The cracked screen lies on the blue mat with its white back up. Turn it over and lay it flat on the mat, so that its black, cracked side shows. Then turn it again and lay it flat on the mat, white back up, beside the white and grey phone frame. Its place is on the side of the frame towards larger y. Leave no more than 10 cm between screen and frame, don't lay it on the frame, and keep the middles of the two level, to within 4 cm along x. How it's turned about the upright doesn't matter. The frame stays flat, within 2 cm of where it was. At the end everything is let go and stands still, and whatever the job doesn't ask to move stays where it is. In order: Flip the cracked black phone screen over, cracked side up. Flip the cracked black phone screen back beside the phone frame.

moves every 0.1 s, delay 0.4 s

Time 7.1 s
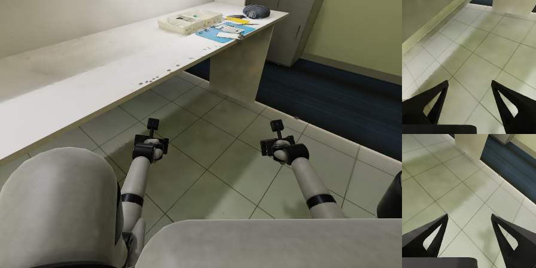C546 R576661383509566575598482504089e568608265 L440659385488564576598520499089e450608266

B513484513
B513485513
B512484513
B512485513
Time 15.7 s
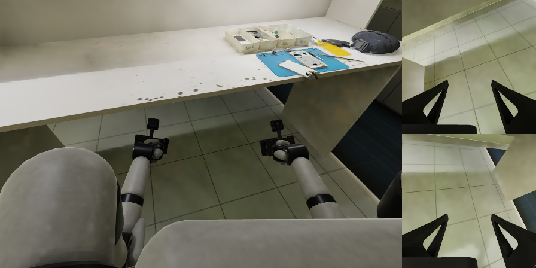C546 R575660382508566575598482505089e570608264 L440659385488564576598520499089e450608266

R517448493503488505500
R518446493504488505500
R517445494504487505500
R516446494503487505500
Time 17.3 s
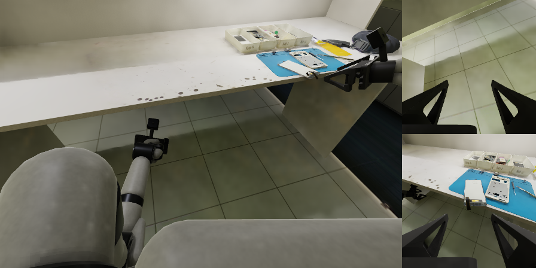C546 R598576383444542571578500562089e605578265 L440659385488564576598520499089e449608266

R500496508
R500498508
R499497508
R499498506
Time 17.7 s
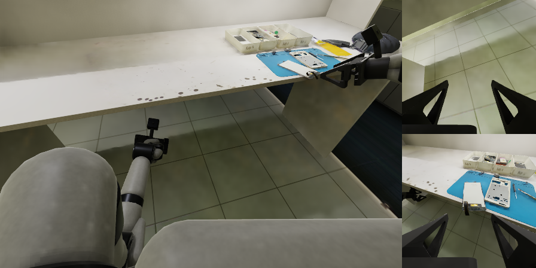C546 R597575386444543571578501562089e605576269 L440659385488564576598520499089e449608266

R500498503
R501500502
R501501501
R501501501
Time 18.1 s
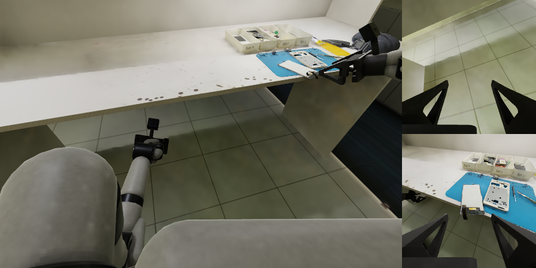C546 R597574389444542571578501562089e604574271 L440659385488564576598520499089e449608266

hold
hold
hold
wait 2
R498510507500500500492
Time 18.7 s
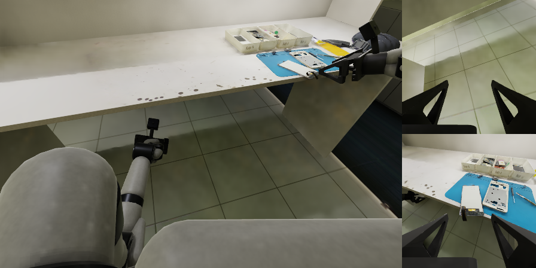C546 R597574389444542571579500562089e604574272 L440659385488564576598520499089e449608266

R496517512500499500492
R494517511
R496506507
R496499508
R495499509
R494500509
R495499507
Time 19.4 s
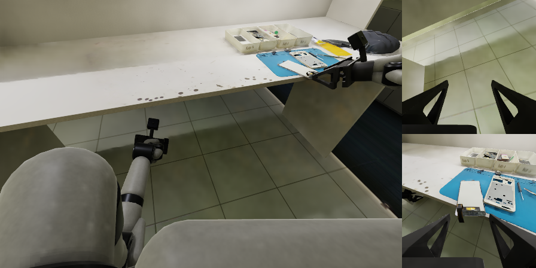C546 R595581393443543570578501562081e602575274 L440659385488564576598520499089e449608266

R496498506
R496499506
R496501507
R495503508
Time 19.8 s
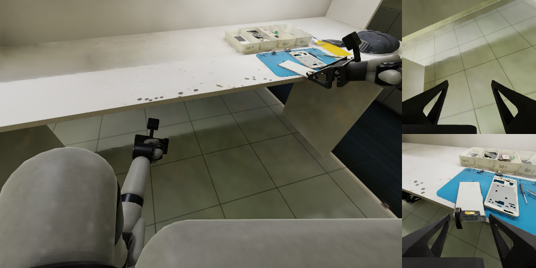C546 R594582396443543570578501562080e601575276 L440659385488564576598520499089e449608266

R494503506
R495503506
R495501504
R496502503
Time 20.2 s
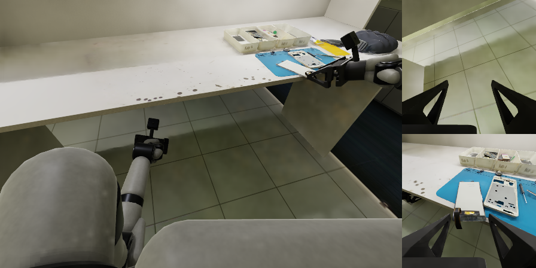C546 R593582396443543570578501563078e601575276 L440659385488564576598520499089e449608266

R498502503 B501499505
B501499508
B501499508
R501502501 B501499506
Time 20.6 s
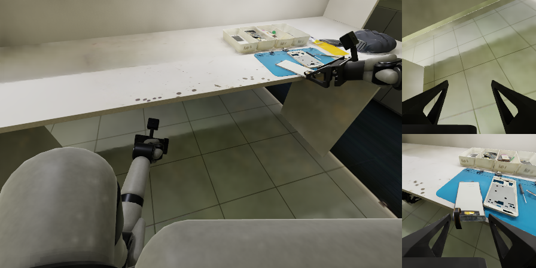C546 R592582397443542570578500563078e600575277 L440659385488564576598520499089e449608266

R500502501 B501499506
R500502501 B501499507
B501499505
R499500502
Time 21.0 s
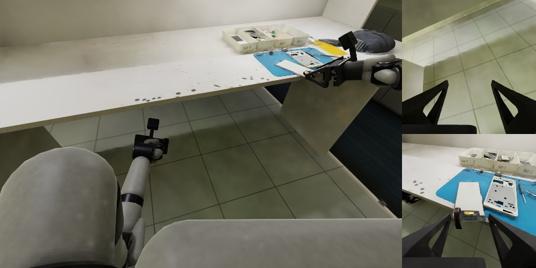C546 R592582397443542570578500563078e600575277 L440659385488564576598520499089e449608266

R499500502 B501499506
R499501502
R499501502
R503497496 B501499506
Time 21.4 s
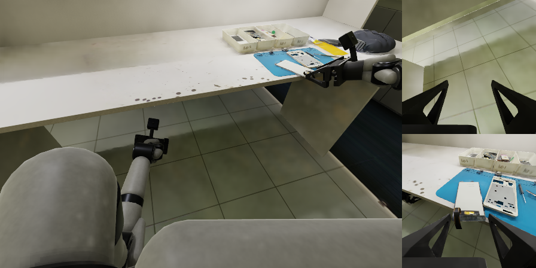C546 R592582397443542570578500563078e600575277 L440659385488564576598520499089e449608266

R508493489 B501499508
R504493494 B501499507
R497495502
R494497505
R494497505
R499499503
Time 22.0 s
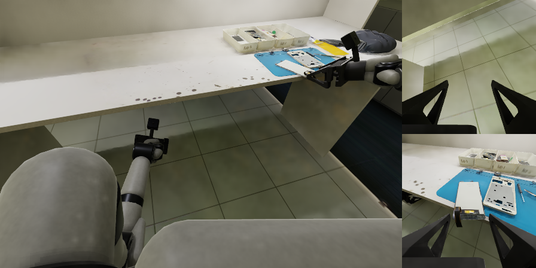C546 R594582396444542571578500562080e601575276 L440659385488564576598520499089e450608266

R500502502
R500504501
R499504501
R500503500
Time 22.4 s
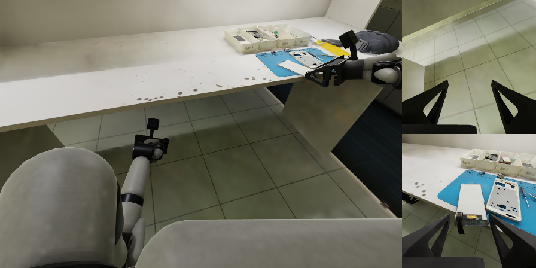C546 R592581397443542571578500563080e600575276 L440659385488564576598520499089e449608266

hold
hold
hold
R500502500
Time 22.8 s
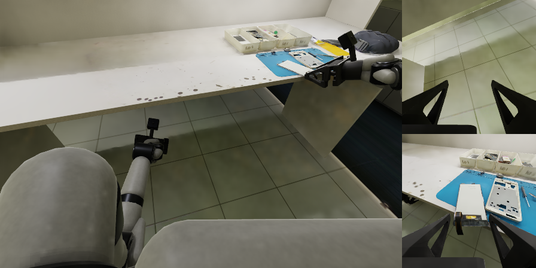C546 R592582397443542571578500562080e600575277 L440659385488564576598520499089e449608266

R500502500
R500501500500500500482
R500501500500500500482
R499500500499500500490
R499501499499500500492
R499500499500500500492
R500500499500500500492
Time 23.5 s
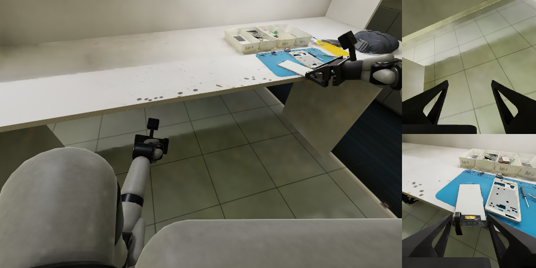C546 R592582398444542571578499562071e600575277 L440659385488564576598520499089e449608266

R499488499503502501490
R498476498506504503490
R496477497510508505490
R495480497514510506490
R492491494514510507490
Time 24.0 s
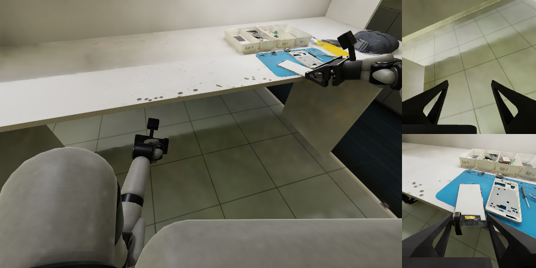C546 R592582398444542572578499562070e599576277 L440659385488564576598520499089e449608266

R493496493513510508490
R494490494514510508490
R494486494515510507490
R494486494515510507490
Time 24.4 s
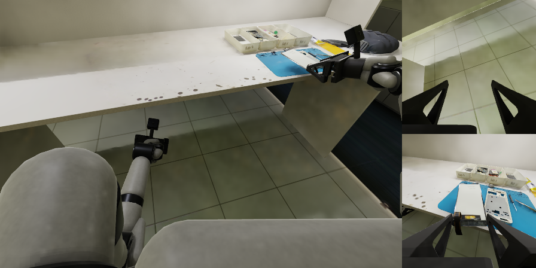C546 R590576397451528583585496552070e596584273 L440659385488564576598520499089e449608266

R495487493515511507490
R496489493515511507490
R495488493515511507490
R495491496509506504490
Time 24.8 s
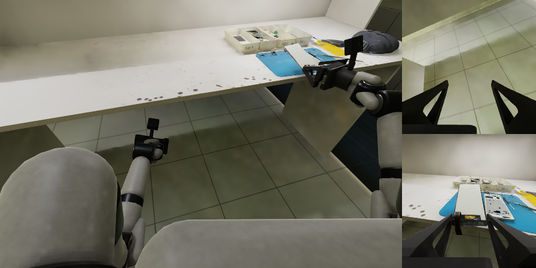C546 R587574395461507592592497539070e587597268 L440659385488564576598520499089e449608266

R498493498503502501490
R502492499
R501490499
R501490499
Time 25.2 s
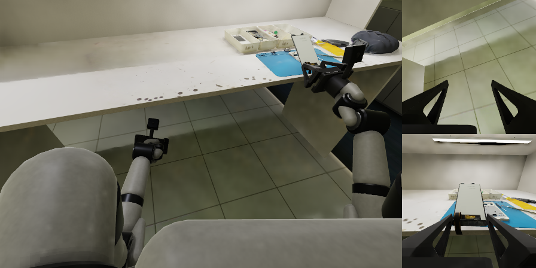C546 R586572392476487596597500525070e577605264 L440659385488564576598520499089e450608266

R501491499
R501493500
R502494500
R501495500
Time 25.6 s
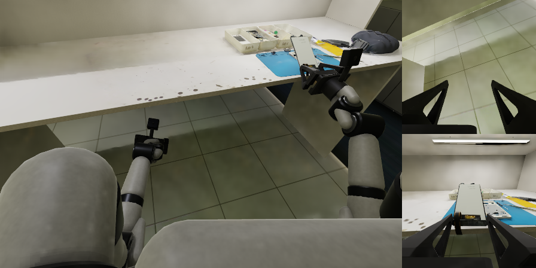C546 R585573392476486596597501524070e575606264 L440659385488564576598520499089e450608266

R501497500
hold
hold
R501499500506503478490
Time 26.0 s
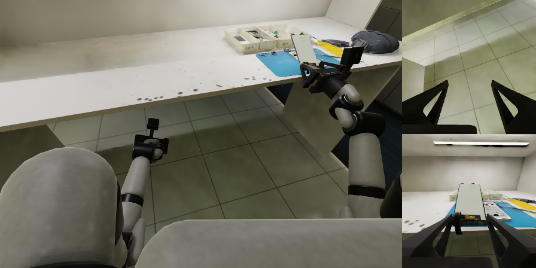C546 R585571392476486596597501524070e575606264 L440659385488564576598520499089e450608266

R501499500511507457490
R497505500511507449490
R498510501510507450490
R500507500510508449490
R499508501510508450490
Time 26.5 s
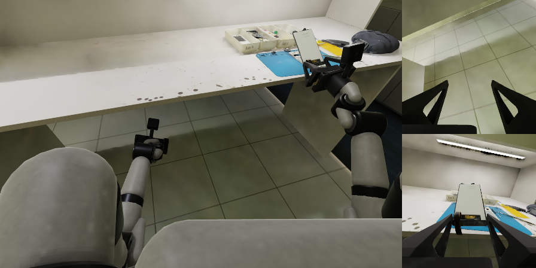C546 R586568392478483596596477518070e579605263 L440659385488564576598520499089e450608266

R498504501511507449490
R499503501511507449490
R499503501511507449490
R500504501511507450490
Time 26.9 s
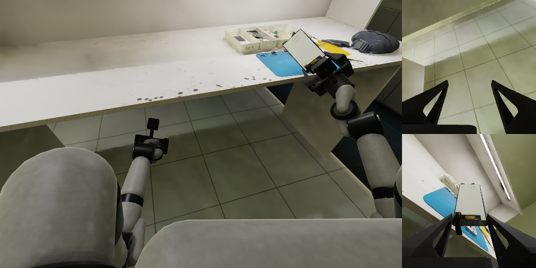C546 R586569391478484596555416499070e590598260 L440659385488564576598520499089e449608266

R502504501511508450490
R502504501511509450490
R501503500512508450490
R500502500512508449490
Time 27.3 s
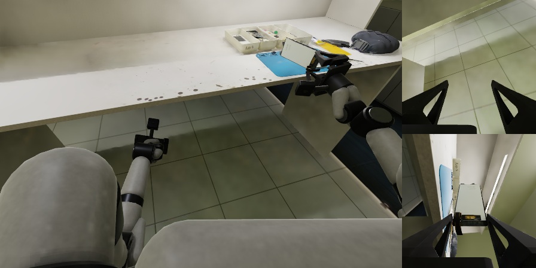C546 R585569392476485596481404480070e599589260 L440659385488564576598520499089e449608266

R501501501512508449490
R503502501511509450490
R506514502513507474490
R505521501515503497490
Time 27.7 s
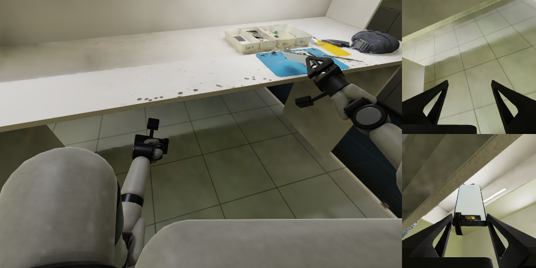C546 R585570392476485596420448472070e605581260 L440659385488564576598520499089e449608266

R501525501508501505490e489511509
R498523500506500504490e493502509
R504510501509501502490
R506504502509502502490
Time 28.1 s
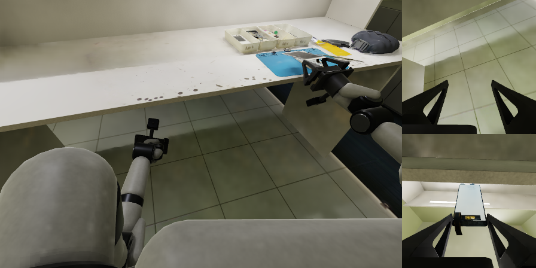C546 R586569392476476594403503476070e607577262 L440659385488564576598520499089e449608266

R498511501506500503490e490503512
R501511501505500502490e495496512
R501508502
R503504502
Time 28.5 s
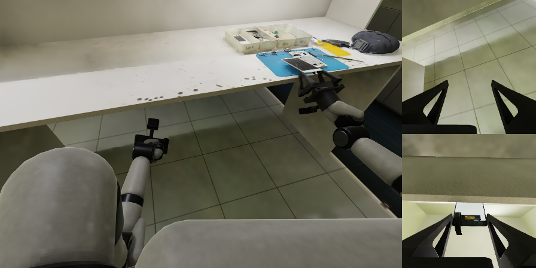C546 R586578392478465591403501477070e602582266 L440659385488564576598520499089e449608266

R500507502
R501510501e500490509
R500506500e502489508
R502500501
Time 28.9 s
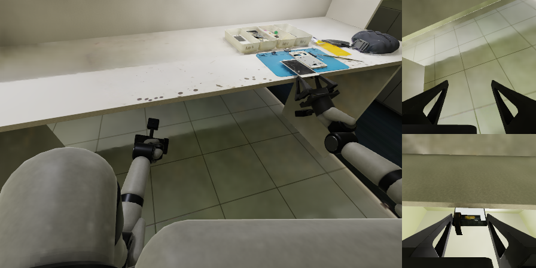C546 R586581392478459589403501476070e599582269 L440659385488564576598520499089e449608266

R507499502500503501521
R505501502500502501521
R505502501500502501516
R503501500
